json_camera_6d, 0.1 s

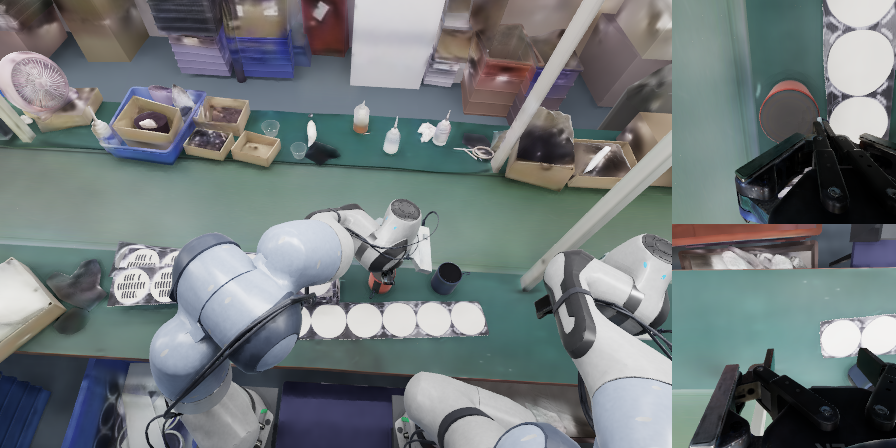R 553 233 901, -3 56 83, -100 -5 0, 88. L 148 156 1086, -2 55 84, -7 83 -55, 5. Camera 1123, 3 -55 -83
{"right": {"position": [0.553, 0.233, 0.901], "rotation": [-0.046, 0.828, -0.558, -0.999, -0.054, 0.002], "gripper": 0.088}, "left": {"position": [0.148, 0.156, 1.086], "rotation": [0.997, 0.070, -0.024, -0.071, 0.833, -0.549], "gripper": 0.005}}

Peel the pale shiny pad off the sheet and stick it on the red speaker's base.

{"right": {"position": [0.553, 0.233, 0.901], "rotation": [-0.046, 0.828, -0.559, -0.999, -0.054, 0.003], "gripper": 0.088}, "left": {"position": [0.150, 0.153, 1.096], "rotation": [0.998, 0.055, 0.001, -0.046, 0.835, -0.548], "gripper": 0.000}}
